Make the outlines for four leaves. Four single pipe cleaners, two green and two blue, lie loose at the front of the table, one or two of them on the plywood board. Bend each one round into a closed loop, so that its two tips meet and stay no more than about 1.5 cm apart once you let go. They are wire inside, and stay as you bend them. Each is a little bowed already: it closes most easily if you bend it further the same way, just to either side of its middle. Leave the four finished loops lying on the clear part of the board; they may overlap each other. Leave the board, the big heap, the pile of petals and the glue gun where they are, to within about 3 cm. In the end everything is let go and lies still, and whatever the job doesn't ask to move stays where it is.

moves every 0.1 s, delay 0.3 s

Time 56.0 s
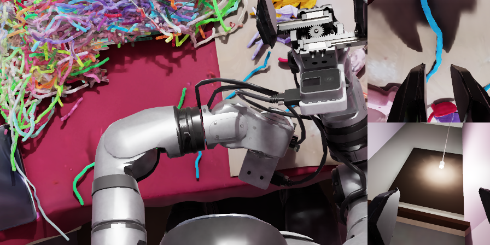C582 R514633295479407530598480506080e540700247 L511734271511598517408504538024e461682260

L499508499
L499508499
L498508499e501499501
L498508499
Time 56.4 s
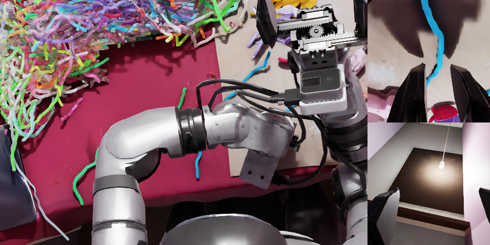C582 R514633295479407530598480506080e540700247 L512735271511598517407504538024e461682260

L498508499
L498508500
L500500500
L500500500
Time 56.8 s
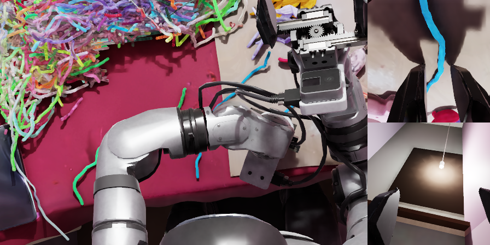C582 R514633295479407530598480506080e540700247 L512737271511598517408504538024e462682260

hold
hold
hold
L499501500500500500476
